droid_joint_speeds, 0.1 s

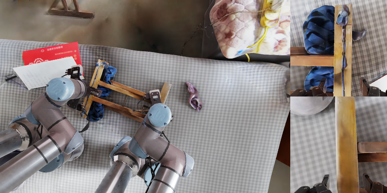R joints 66 -119 154 -121 -90 -11, 232 -191 49, -7 2 -100, 22 97 0, 65. L joints 47 -106 147 -132 -89 -29, 304 136 70, 4 -1 -100, 22 98 0, 65. Camera 324 -178 995, -2 6 -100, 13 -99 -6

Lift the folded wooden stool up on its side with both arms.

[0.00, 0.02, 0.03, -0.05, 0.00, 0.01, 0.34, 0.00, 0.04, 0.03, -0.07, -0.01, -0.02, 0.34]
